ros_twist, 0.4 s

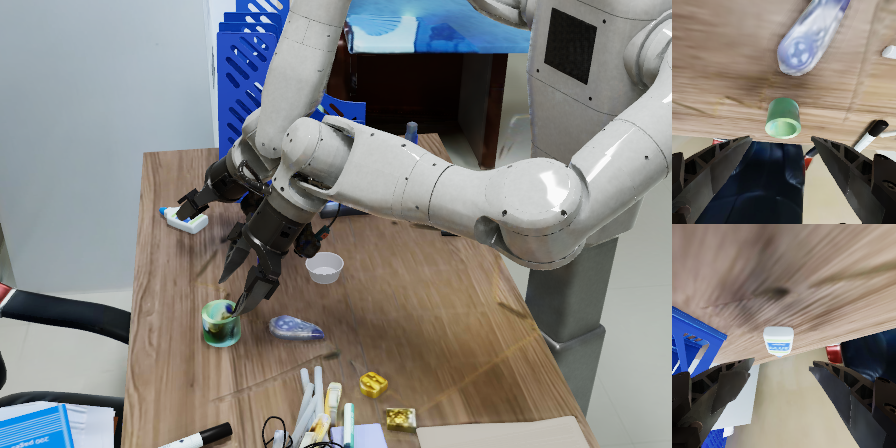R 496 -392 64, 36 -62 -70, 87 49 1, 75. L 547 -112 77, 55 -12 -83, 21 98 0, 77. Camera 886 844 862, -40 -73 -55, -88 47 0

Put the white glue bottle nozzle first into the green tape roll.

right_twist: {linear: {x: 0.012, y: -0.038, z: -0.091}, angular: {x: -0.02, y: -0.01, z: 0.01}}
right_gripper: {position: 0.070}
left_twist: {linear: {x: 0.000, y: 0.000, z: 0.000}, angular: {x: 0.00, y: 0.00, z: 0.00}}
left_gripper: {position: 0.079}
